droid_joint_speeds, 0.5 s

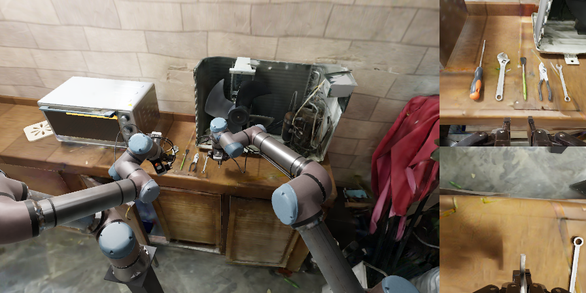R joints 133 -30 39 -107 -96 39, 578 209 63, 17 1 -99, -7 100 0, 7. L joints 55 -119 143 -141 -71 148, 416 451 198, 53 2 -85, 4 -100 0, 23. Camera -341 33 1069, 71 14 -69, 19 -98 0

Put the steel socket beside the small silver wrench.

[0.01, 0.03, -0.04, 0.03, 0.00, 0.02, 1.00, 0.00, 0.00, 0.00, 0.00, 0.00, 0.00, 0.74]
